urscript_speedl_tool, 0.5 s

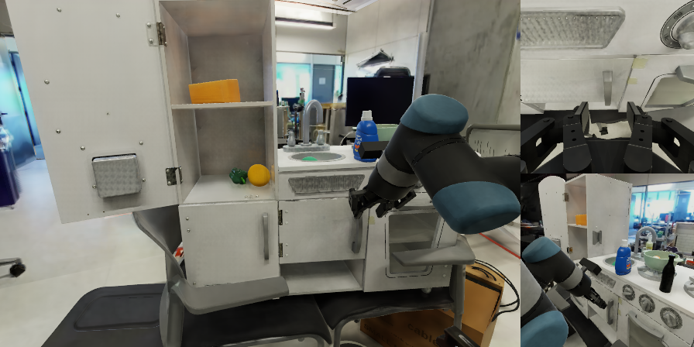R 248 245 555, -2 79 61, 100 0 4, 45. Camera 406, -1 25 97, 100 4 0

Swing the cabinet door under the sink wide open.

speedl(in_tool([-0.009, 0.000, 0.096, 0.01, 0.00, -0.01]), a=5)
rq_move(171)
